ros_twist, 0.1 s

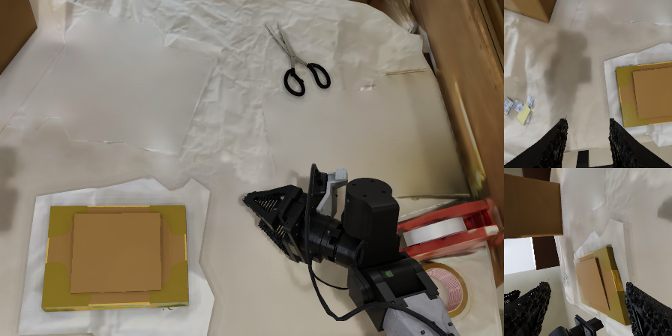R 272 -157 154, 54 69 -49, -23 -44 -87, 69. L 252 261 251, 45 -6 -89, -14 -99 0, 40. Camera 5 -12 857, 43 -18 -89, -8 -98 16

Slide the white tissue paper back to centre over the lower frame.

right_twist: {linear: {x: 0.009, y: -0.011, z: 0.010}, angular: {x: 0.00, y: -0.03, z: -0.03}}
right_gripper: {position: 0.070}
left_twist: {linear: {x: 0.000, y: 0.000, z: 0.000}, angular: {x: 0.00, y: 0.00, z: 0.00}}
left_gripper: {position: 0.040}
